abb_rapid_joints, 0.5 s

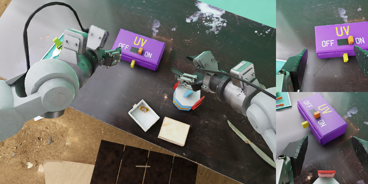R joints 24 52 -62 78 77 -31 -18, 680 -2 185, 45 62 -64, 81 -58 0, 60. L joints -32 -39 67 -97 -123 29 -46, 672 207 196, 67 -6 -74, -10 -100 0, 59. Camera 368 34 863, 28 8 -96, 28 -96 0
T_ROB_R: MoveAbsJ [23.9,51.7,-62.3,77.5,76.6,-30.9,-18.0], vmax, fine, tool0;
T_ROB_R: g_MoveTo 59.6;
T_ROB_L: MoveAbsJ [-31.9,-38.5,67.1,-97.2,-122.7,29.0,-46.1], vmax, fine, tool0;
T_ROB_L: g_MoveTo 59.2;

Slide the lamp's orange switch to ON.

Stop;
